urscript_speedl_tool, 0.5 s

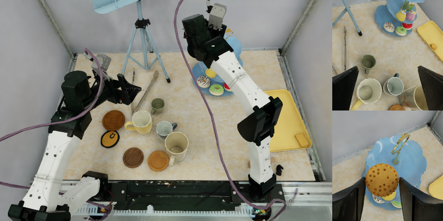R 156 627 667, 46 33 83, 87 -1 -48, 47. L -148 625 452, 63 25 74, 77 -37 -53, 89. Camera 950, -3 87 49, 100 4 0

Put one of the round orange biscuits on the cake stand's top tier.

speedl(in_tool([-0.027, -0.040, 0.045, 0.01, -0.01, -0.01]), a=5) # right
rq_move(133) # right
speedl(in_tool([0.000, 0.000, 0.000, 0.00, 0.00, 0.00]), a=5) # left
rq_move(1) # left
